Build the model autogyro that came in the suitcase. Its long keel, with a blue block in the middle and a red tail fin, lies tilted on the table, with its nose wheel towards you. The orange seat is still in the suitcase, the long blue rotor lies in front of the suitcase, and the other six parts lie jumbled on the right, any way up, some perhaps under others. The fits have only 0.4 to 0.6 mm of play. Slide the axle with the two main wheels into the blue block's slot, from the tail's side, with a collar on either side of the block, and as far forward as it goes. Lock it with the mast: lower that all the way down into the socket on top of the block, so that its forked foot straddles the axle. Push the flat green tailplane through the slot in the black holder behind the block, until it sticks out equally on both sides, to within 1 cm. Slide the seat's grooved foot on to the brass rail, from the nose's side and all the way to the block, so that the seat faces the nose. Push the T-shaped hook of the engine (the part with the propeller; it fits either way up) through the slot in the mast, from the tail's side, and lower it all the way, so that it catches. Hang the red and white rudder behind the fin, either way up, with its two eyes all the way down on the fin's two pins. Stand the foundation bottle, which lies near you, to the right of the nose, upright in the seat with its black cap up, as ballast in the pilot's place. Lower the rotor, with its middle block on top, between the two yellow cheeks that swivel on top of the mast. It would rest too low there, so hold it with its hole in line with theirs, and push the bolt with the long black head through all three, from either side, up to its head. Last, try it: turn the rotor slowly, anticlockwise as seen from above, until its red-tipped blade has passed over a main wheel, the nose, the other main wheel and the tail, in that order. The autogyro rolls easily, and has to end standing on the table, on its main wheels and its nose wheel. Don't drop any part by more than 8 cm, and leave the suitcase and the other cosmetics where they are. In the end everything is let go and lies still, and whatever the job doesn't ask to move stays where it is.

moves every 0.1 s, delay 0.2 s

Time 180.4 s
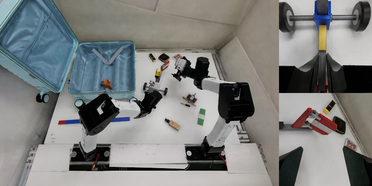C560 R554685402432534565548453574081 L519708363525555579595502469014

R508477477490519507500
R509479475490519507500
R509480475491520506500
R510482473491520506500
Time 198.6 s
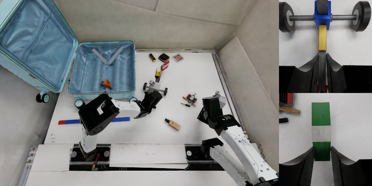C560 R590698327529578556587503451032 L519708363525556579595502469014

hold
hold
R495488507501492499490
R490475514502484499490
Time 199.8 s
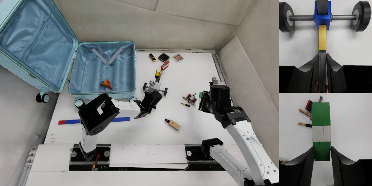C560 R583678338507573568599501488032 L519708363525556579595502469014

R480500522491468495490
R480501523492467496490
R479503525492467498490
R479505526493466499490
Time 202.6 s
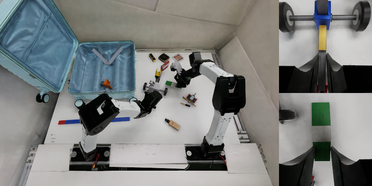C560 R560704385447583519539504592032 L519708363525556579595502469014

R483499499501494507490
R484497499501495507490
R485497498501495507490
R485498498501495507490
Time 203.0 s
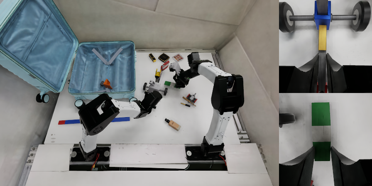C560 R559705385446582518538504592032 L519708363525556579595502469014

R486498498500495507490
R490499497500496505490
R494500498500498504490
R498500499
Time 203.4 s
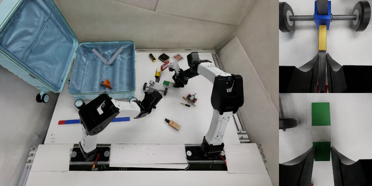C560 R556704385442580517534505594032 L519708363525556579595502469014

hold
R501501498
R502502497
R502502497
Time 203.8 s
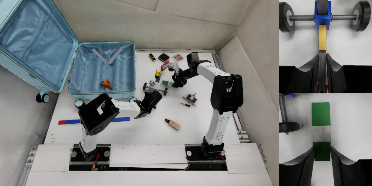C560 R555704386440578517533505594032 L519708363525556579595502469014

R502502497
R502501497
R502500499
R502499500
hold
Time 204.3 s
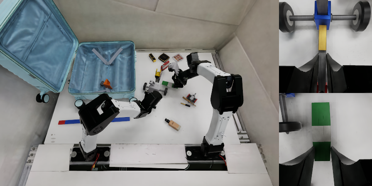C560 R555705385440578516533506594032 L519708363525556579595502469014

hold
R498499501
R495499502
R492499503500500500490
R490498504
R488498506501500501490
R488498508
R490498509
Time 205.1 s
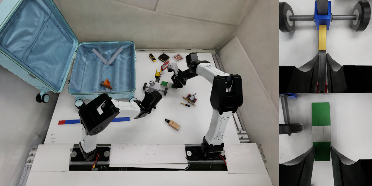C560 R553705384439578515532506594032 L519708363525556579595502469014

R492498508
R495499508
R496499508
R496499508
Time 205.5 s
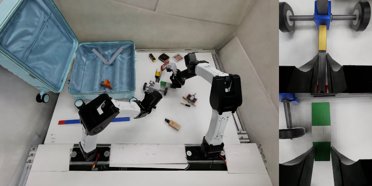C560 R551705385439578516532506594032 L519708363525556579595502469014

R496499508
R497499506
R498500503
hold
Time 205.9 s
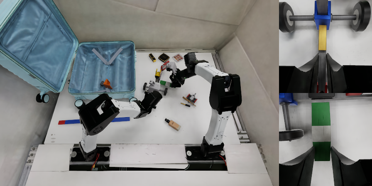C560 R551704386439577517533505594032 L519708363525556579595502469014

hold
hold
R500501502498499501490
R500501503496499502490
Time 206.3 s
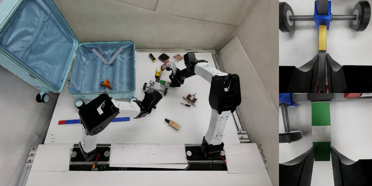C560 R550704387439577517533506594032 L519708363525556579595502469014

R498502502496499502490
R497502495496499502490
R497502493497499502490
R496502494497499502490
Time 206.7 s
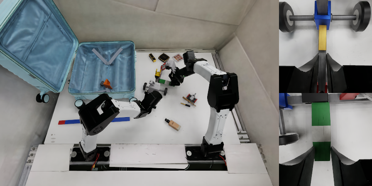C560 R550705389439577516533506594032 L519708363525556579595502469014

R495500495497499502490
R494499496497499502490
R494499496498499502490
R493499496
R493499496
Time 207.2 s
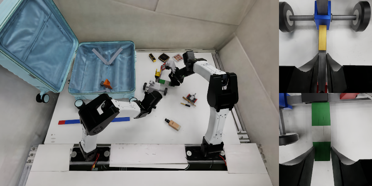C560 R550705389439578515533508594032 L519708363525556579595502469014

R493499496
R493499496
R493499496
R493499496
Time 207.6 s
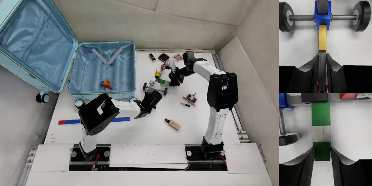C560 R550705389439578515534508594032 L519708363525556579595502469014

R494499496
R494499496
R495499496
R496499496
R497500497
R497500497
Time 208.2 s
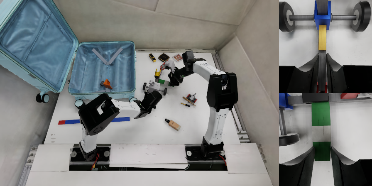C560 R549705389439578515533508594032 L518708363524556580595502470014

R497500497
R498500497
R498500497
R498500497
R498499498
hold
L502500500
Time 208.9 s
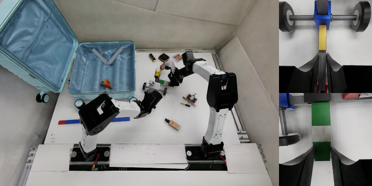C560 R549705388438577514533509594032 L518708363524555580595503470014

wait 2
R501498499 L502500500
R502497498 L502500500
R501497498
R499496497 L502500500
R499496498 L502500500
R498496499
